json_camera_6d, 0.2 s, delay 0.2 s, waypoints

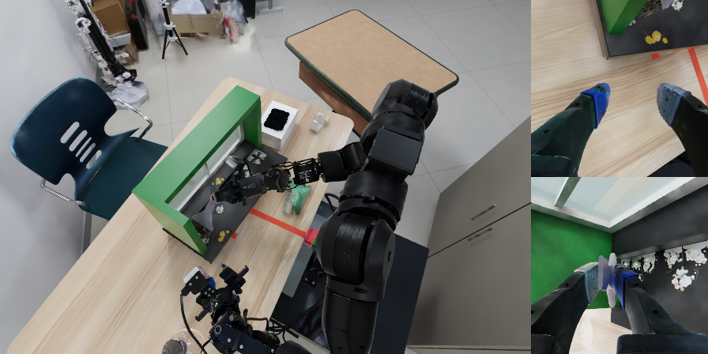R -149 62 836, -91 29 29, 29 -4 96, 10. L -123 246 744, -27 -27 92, 69 -72 -1, 40. Camera 902, 0 -50 -87
{"right": {"position": [-0.149, 0.062, 0.836], "rotation": [-0.291, -0.956, 0.045, 0.289, -0.043, 0.956], "gripper": 0.010}, "left": {"position": [-0.123, 0.246, 0.744], "rotation": [-0.667, -0.640, -0.381, 0.695, -0.719, -0.008], "gripper": 0.040}}

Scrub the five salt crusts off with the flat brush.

{"right": {"position": [-0.160, 0.076, 0.829], "rotation": [-0.349, -0.937, -0.030, 0.380, -0.171, 0.909], "gripper": 0.000}, "left": {"position": [-0.123, 0.245, 0.744], "rotation": [-0.669, -0.636, -0.385, 0.691, -0.723, -0.006], "gripper": 0.040}}
